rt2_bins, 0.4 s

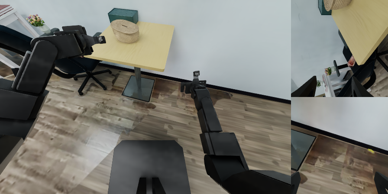R 617 -279 -70, 86 -10 -50, -1 -99 17, 99. L 674 305 188, 91 17 -37, -37 -6 -93, 46. Base. Camera 219 25 428, 50 0 -86, 0 -100 0

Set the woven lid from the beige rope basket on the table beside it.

0 128 128 128 128 128 128 1 128 128 128 128 128 128 137 142 124 120
